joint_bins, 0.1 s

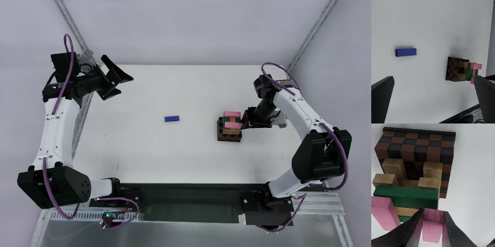R joints 8 94 78 -74 -3 101, 288 -222 132, -2 6 -100, -100 5 2, 24. L joints 10 76 79 -39 34 -34, 366 264 299, 75 -42 -51, 11 -68 72, 92. Camera -103 13 852, 48 2 -88, 2 -100 -1

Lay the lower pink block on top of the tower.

128 128 127 129 128 128 37 128 128 128 128 128 128 255
